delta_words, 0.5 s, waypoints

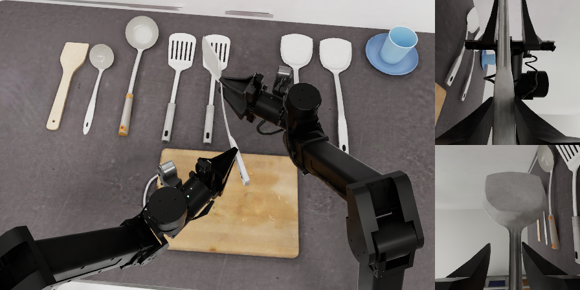R 24 676 462, -87 1 50, 0 100 -2, 35. L 40 678 294, 66 4 75, 1 -100 4, 24. Camera 854, 2 90 43, 100 -2 0

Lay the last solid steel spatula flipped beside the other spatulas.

R right 73 up 8 near 71 tipaway 1 cw 3 tipright 16 L right 11 down 14 away 24 cw 2 tipleft 15 close 24
